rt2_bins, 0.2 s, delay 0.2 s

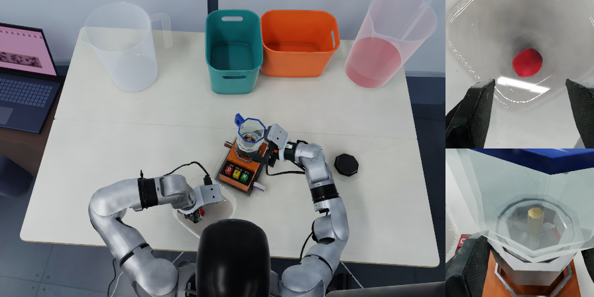R 386 -52 135, 32 88 -36, 94 -34 1, 64. L 212 92 63, 5 -17 -98, -95 -30 0, 54. Camera -16 21 990, 41 1 -91, 5 -100 1

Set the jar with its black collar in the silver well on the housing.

0 127 128 125 129 128 128 105 128 128 128 128 128 128 89
